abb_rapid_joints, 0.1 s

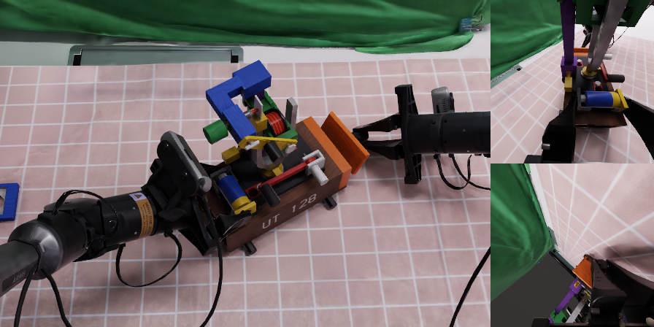R joints -6 140 -100 71 62 12, 521 -153 37, 27 81 -51, -73 -17 -66, 18. L joints -18 106 -51 70 -36 -45, 388 51 92, 47 -72 -51, -84 -54 -1, 71. Camera -1 14 861, 49 1 -87, 3 -100 0
T_ROB_R: MoveAbsJ [-6.2,139.8,-100.1,71.4,62.2,12.1], vmax, fine, tool0;
T_ROB_R: g_MoveTo 17.7;
T_ROB_L: MoveAbsJ [-17.9,105.8,-51.3,70.3,-35.8,-44.9], vmax, fine, tool0;
T_ROB_L: g_MoveTo 71.0;

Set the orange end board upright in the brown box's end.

T_ROB_R: MoveAbsJ [-5.7,139.9,-100.7,70.7,62.3,12.9], vmax, fine, tool0;
T_ROB_R: g_MoveTo 0.0;
T_ROB_L: g_MoveTo 64.1;
